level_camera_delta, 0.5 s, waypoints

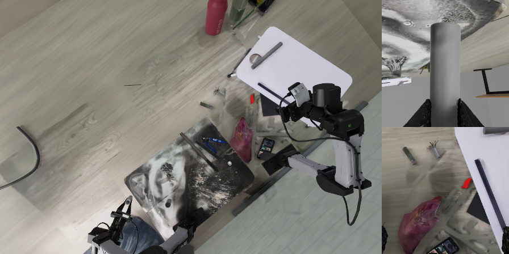R 400 759 155, -25 89 39, 84 0 55, 94. L -315 956 -304, 22 60 77, -91 -16 39, 20. Camera 1330, 0 100 7, 100 0 0

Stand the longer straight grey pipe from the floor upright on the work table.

R500500500 L534507518514484473480
